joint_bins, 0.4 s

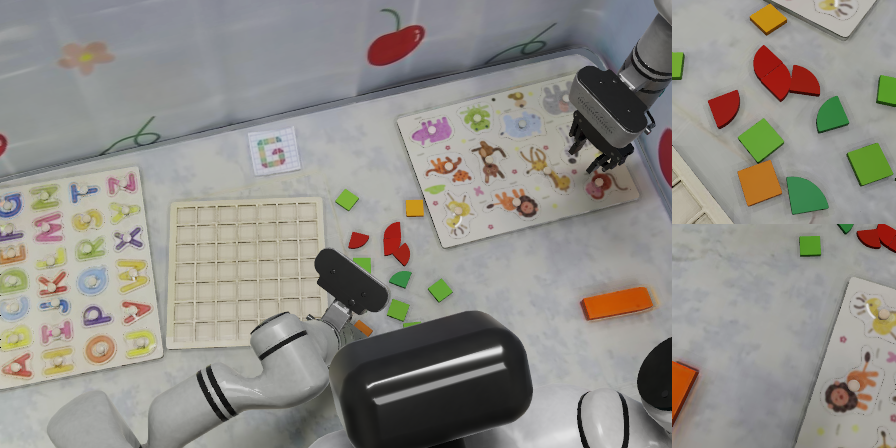R joints 52 68 -119 -34 -90 -92 59, 374 -380 132, -6 16 -98, 94 35 0, 30. L joints -35 -116 140 102 154 76 -203, 253 -22 19, 23 -33 -92, -82 -57 0, 42. Camera -47 97 1212, 36 -11 -93, -28 -96 0

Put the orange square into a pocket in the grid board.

128 128 128 128 128 128 128 120 120 134 137 126 124 120 116 167
